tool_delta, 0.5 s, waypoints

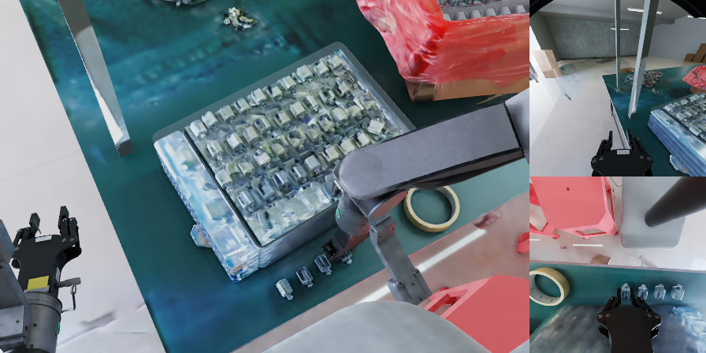R 133 822 261, 0 100 0, -86 0 -50, 20. L -299 660 253, -19 37 91, 98 0 20, 33. Camera 841, 0 90 44, 100 0 0

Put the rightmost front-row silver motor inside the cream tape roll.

R493473430500500499507 L499500500500500500501
